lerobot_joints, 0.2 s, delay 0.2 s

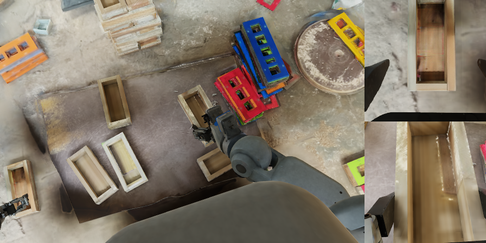R joints -79 57 1 114 44 -36 31, 382 -152 173, 62 13 -78, 19 -98 -1, 81. L joints 56 -11 32 -88 -86 7 -8, 336 502 102, 45 0 -89, 0 -100 0, 100. Camera 104 11 1201, 27 -9 -96, -30 -95 0
{"right_j1.pos": -79.2, "right_j2.pos": 57.1, "right_j3.pos": 1.4, "right_j4.pos": 113.6, "right_j5.pos": 43.8, "right_j6.pos": -36.3, "right_j7.pos": 31.3, "right_grip.pos": 80, "left_j1.pos": 56.0, "left_j2.pos": -11.1, "left_j3.pos": 32.1, "left_j4.pos": -87.7, "left_j5.pos": -85.5, "left_j6.pos": 7.1, "left_j7.pos": -7.6, "left_grip.pos": 99}

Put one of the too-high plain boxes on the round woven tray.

{"right_j1.pos": -80.6, "right_j2.pos": 45.7, "right_j3.pos": 10.4, "right_j4.pos": 109.8, "right_j5.pos": 55.9, "right_j6.pos": -29.7, "right_j7.pos": 28.7, "right_grip.pos": 66, "left_j1.pos": 56.0, "left_j2.pos": -11.1, "left_j3.pos": 32.1, "left_j4.pos": -87.7, "left_j5.pos": -85.5, "left_j6.pos": 7.1, "left_j7.pos": -7.6, "left_grip.pos": 100}
